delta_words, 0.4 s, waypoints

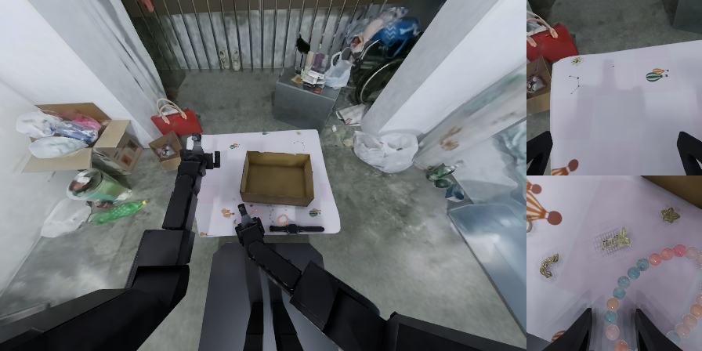R -64 674 131, -16 91 38, 92 0 39, 34. L -252 505 399, -10 53 84, 99 14 3, 99. Base. Camera 688, 0 87 50, 100 0 0

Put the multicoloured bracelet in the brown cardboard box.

R left 1 down 1 away 2 cw 1 close 34 L right 0 tipaway 0 close 1 B500500499
